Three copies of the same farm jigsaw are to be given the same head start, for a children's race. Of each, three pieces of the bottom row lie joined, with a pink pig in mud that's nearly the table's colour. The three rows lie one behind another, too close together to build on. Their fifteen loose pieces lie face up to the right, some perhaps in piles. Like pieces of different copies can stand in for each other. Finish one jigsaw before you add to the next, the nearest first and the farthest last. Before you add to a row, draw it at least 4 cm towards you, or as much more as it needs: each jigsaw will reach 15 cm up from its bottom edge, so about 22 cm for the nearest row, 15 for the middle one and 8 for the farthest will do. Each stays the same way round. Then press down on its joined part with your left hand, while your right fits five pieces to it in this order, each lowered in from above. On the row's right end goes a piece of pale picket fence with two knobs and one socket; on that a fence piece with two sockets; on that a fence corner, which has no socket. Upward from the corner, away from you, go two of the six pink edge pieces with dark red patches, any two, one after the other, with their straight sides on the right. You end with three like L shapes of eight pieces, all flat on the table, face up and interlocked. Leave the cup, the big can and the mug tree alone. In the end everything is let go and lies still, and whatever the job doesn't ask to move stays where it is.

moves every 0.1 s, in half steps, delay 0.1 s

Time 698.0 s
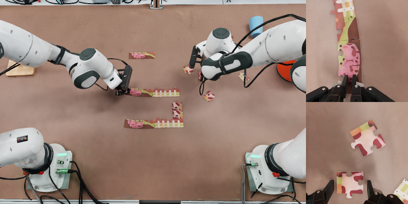C569 R570757390500600500526500597064e614609319 L465759367536593494482501402012e371617335

L496506494
L496506494
L496506494
L496506494
R500506500 L496506494
R498510498 L496506494
R498514498 L496506492
R498518500 L496506494
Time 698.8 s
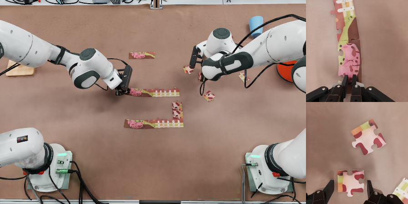C569 R570757390500600500525500597064e614609319 L465759367536593494482501402012e371617335

R498518502 L496506494
R496518504 L496506494
R496520506 L496506494
R494520506 L496506494
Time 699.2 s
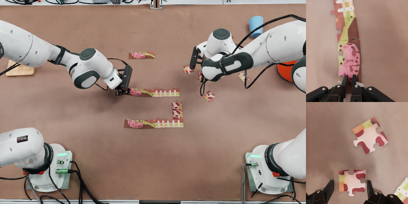C569 R570757389500600500525500597064e614609319 L465759367536593494482501402012e371617335

R494520506 L496506492
R494518508 L496506492
R494516508 L496506494
R494516508 L496506492
R494514508 L496506492
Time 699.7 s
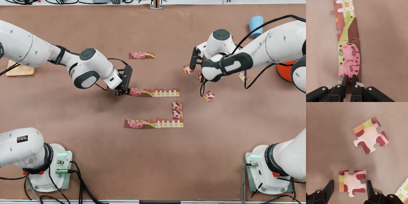C569 R570758389500600500525500597064e614609319 L465759367536593494482501402012e371617335

R496512506 L496506492
R496506508 L496506492
R496500508 L496506494
R496498508 L496506494
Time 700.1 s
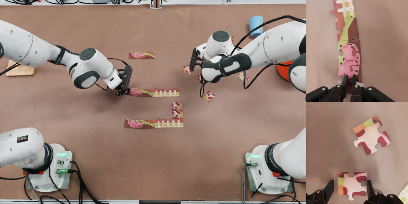C569 R570760389500600500525500597064e614610320 L465759367536593494482501402012e371617335

R498496506 L496506494
L496506492
L496506492
L496506492
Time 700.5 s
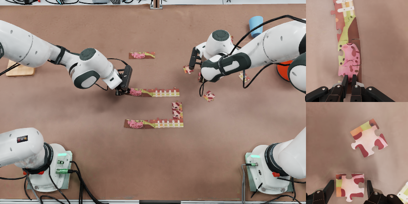C569 R569760390499600501525500597064e614610321 L465759367536593494482501402012e371617335

R502500496 L496506492
R502500498 L496506492
L496506494
L496506492
L496506494
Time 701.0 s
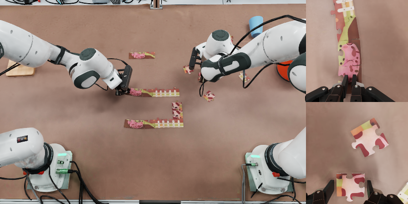C569 R570760390500600500525500597064e614610321 L465759367536593494482501402012e371617335

R502500500500502498476 L496506492
R502500500500502498476 L496506492
R502500500500502500477 L496506492
R500500500500500500489 L496506494
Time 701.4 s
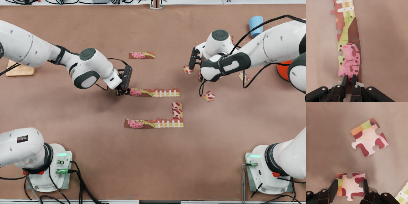C569 R570760390500600500526500597051e614610321 L465759367536593494482501402012e371617335

R502500500500500500489 L496506492
R502500500500500500489 L496506494
L496506492
L496506494
L496506492
L496506492
L496506492
L496506492
L496506492
L496506492
L496506494
L496506494
L496506494
L496506492
L496506494
L496506492
L496506492
L496506494
L496506492
R498494498 L494506494
R498486498 L496506492
R494476496500492500490 L496506492
R488464496500486500490 L494506492
R474456492500466500490 L494506492
R462452488500448502490 L494506492
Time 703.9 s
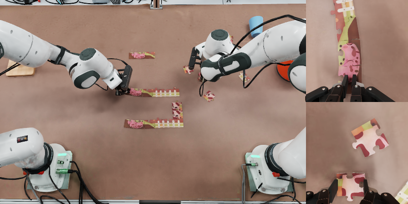C569 R569759389501600500523500597051e614610320 L465759367536593494482501402012e371617335

R448460482500426502490 L494506492
R440472478500412502490 L494506494
R434482476500402500490 L494506492
R430488476498398500490 L494506494
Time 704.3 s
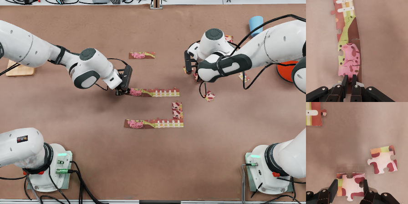C569 R561755387500600500488500599051e614609319 L465759367536593494482501402012e371617335

R426492478498396500490 L494506492
R424496482498396502490 L494506492
R422500484498396502490 L494506492
R422504484498396502490 L494506492
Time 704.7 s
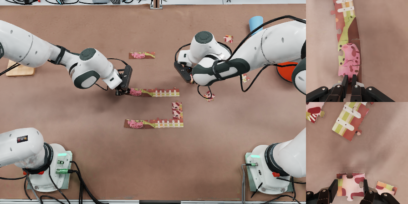C569 R551753382501600501441500580051e613609319 L465759367536593494482501402012e371617335

R422504482496396502490 L494506492
R420504482496394500490 L494506492
R424504484496402500490 L494506492
R428504486496408502490 L494506492
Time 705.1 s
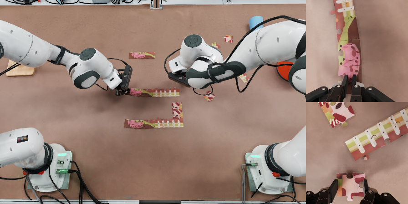C569 R540753379501600501408501540051e611612321 L465759367536593494482501402012e371617335

R442506490496428502490 L494506494
R454508492496442502490 L494506492
R470512496498462502490 L494506492
R480516498498476502490 L494506492
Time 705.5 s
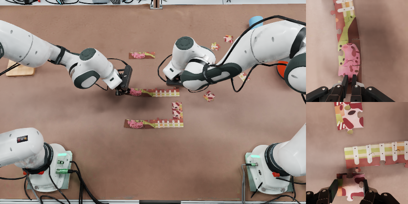C569 R533753377501600501400501506051e610614324 L465759367536593494482501402012e371617335

R488518498498486502490 L494506492
R488518500496490502490 L494506492
R488516500498492502490 L494506492
R486512502498492502490 L494506492
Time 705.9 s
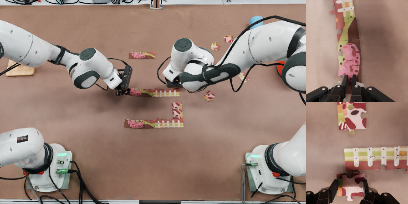C569 R532756377502600500400502502051e609616325 L465759367536593494482501402012e371617335

R488508502498492504490 L494506492
R488506502498494504490 L494506494
R488504502498494504490 L494506492
R488504502498494504490 L494506492
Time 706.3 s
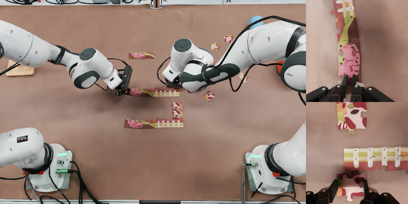C569 R532757377502600500400502501051e609617326 L465759367536593494482501402012e371617335

R486502502498494504490 L494506492
R488504500498494504490 L494506492
R490502498 L494506494
R494502496 L494506494
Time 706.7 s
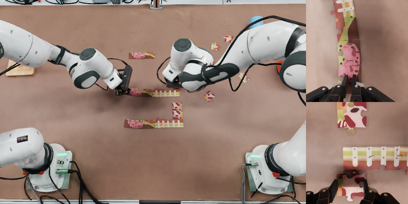C569 R532757377501600500400501499051e609617326 L465759367536593494482501402012e371617335

R496500496 L494506492
R498498496 L494506492
R498496496 L494506492
R500498496 L494506492
R500498498 L494506492
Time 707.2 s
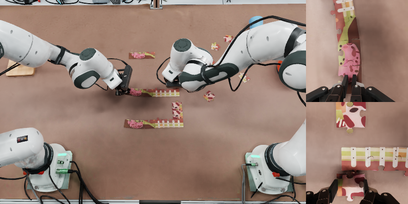C569 R531757377500600500400500498051e609618327 L465759367536593494482501402012e371617335

L494506492
L494506492
L494506494
L494506492
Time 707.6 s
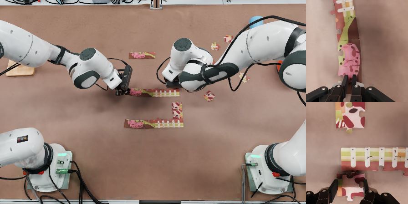C569 R531757377500600499400500498051e609618327 L465759367536593494482501402012e371617335

R498502498 L494506492
R496506498 L494506492
R496508498 L494506492
R494512498 L494506492
R494512498 L494506492
R492512500 L494506492
R492510500 L494506492
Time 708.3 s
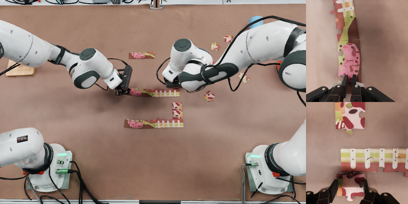C569 R531758376500600499400500498051e609618327 L465759367536593494482501402012e371617335

R492508502 L494506492
R492506502 L494506492
R492506502 L494506492
R492506500 L494506492
R494504500 L494506492
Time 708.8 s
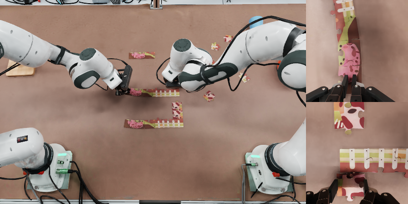C569 R530758376499600498400499498051e608618328 L465759367536593494482501402012e371617335

R496504502 L494506492
R500502504 L494506492
R502502506 L494506492
R504502504 L494506492
